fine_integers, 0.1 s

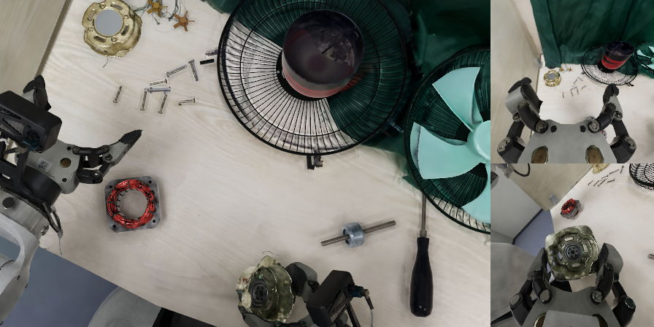R 201 -40 82, 28 92 -28, 77 -38 -50, 94. L 354 242 214, 95 -14 -27, -15 -99 -2, 120. Camera 236 4 926, 15 5 -99, 32 -95 0
20112,-4044,8227,-18254,-6968,-8950,9434,35407,24211,21354,24311,-2064,18529,12020

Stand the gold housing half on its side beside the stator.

20159,-3063,8936,-17053,-4831,-8323,5362,35407,24211,21354,24311,-2064,18529,12020
